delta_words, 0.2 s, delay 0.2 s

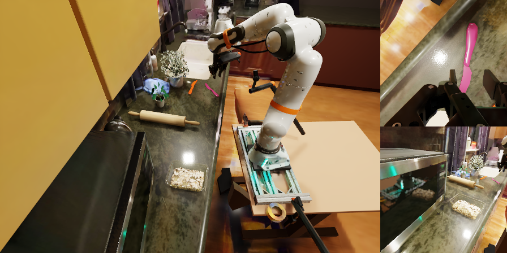R 175 719 1129, 0 100 0, -86 0 -52, 40. Camera 841, 0 73 69, 100 0 0

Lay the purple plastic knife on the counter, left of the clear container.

R left 7 down 30 near 1 cw 1 close 1
